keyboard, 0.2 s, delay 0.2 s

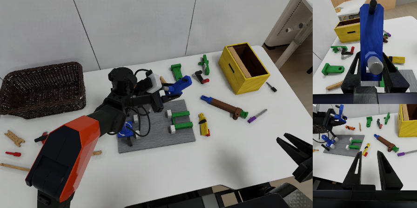R 306 432 156, -44 32 84, 89 22 39, 27. L 64 508 349, 95 16 28, 26 18 -95, 30. Camera 671, 0 86 51, 100 0 0

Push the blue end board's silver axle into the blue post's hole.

R> a41 r8 w15 k11 q3 l3 x1 L> d10 s24 i12 e6 l1 x12
